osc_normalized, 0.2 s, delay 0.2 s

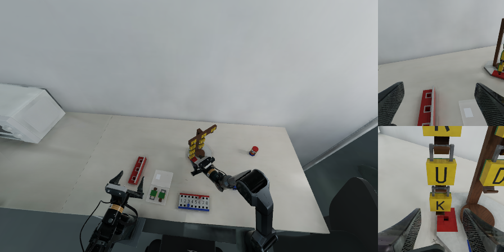R 369 -4 75, 70 62 -34, 67 -74 1, 57. L 177 294 212, 98 -8 -17, -10 -98 -15, 100. Camera -56 18 917, 63 4 -78, 10 -100 2

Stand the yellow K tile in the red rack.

[0.053, 0.071, -0.011, 0.011, 0.009, 0.011, -0.16, 0.000, 0.000, 0.000, 0.000, 0.000, 0.000, -1.00]
